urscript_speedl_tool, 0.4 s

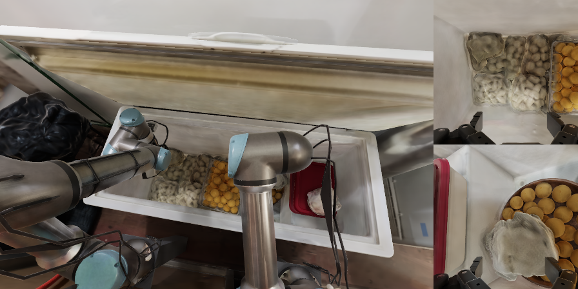R 200 1139 283, 53 82 -21, -81 56 14, 84. L -352 884 305, -2 99 -14, 99 0 -17, 87. Camera 1456, -6 92 38, 100 7 0

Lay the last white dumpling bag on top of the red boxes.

speedl(in_tool([-0.004, 0.006, 0.011, -0.01, -0.01, 0.00]), a=5) # right
rq_move(10) # right
speedl(in_tool([0.000, 0.000, 0.000, 0.00, 0.00, 0.00]), a=5) # left
rq_move(1) # left
